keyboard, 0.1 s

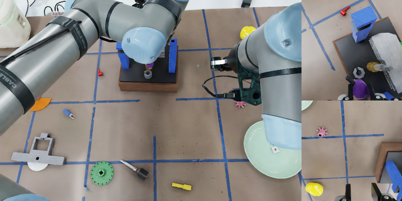R 183 512 332, 0 91 42, -100 0 -2, 33. L -34 599 432, -23 97 12, 44 0 90, 23. Camera 802, -5 91 42, 100 5 0

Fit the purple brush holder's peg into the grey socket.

L> f2 e2 x11
